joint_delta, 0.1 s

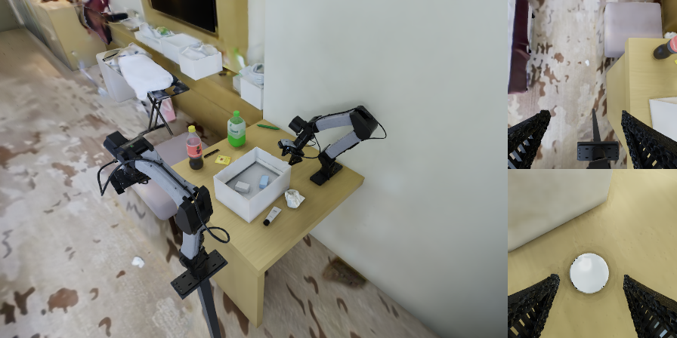R joints 10 56 25 -36 -26 -48, 183 -291 48, 26 49 -83, 89 -46 0, 86. L joints 12 76 99 -85 6 12, 272 439 311, 48 0 -88, -3 -100 -2, 94. Camera -546 628 1040, 54 -51 -67, -68 -73 0

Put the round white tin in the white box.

R499497497505488501499
